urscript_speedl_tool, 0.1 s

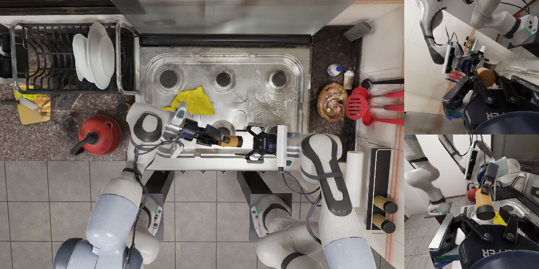R 119 1066 -152, -97 26 1, 5 16 99, 82. L 78 1053 -148, 94 13 -32, -26 88 -40, 42. Camera 1372, 0 99 -11, 100 0 0

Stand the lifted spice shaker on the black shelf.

speedl(in_tool([0.000, 0.000, 0.000, 0.00, 0.00, 0.00]), a=5) # right
rq_move(30) # right
speedl(in_tool([0.000, 0.000, 0.000, 0.00, 0.00, 0.00]), a=5) # left
rq_move(249) # left
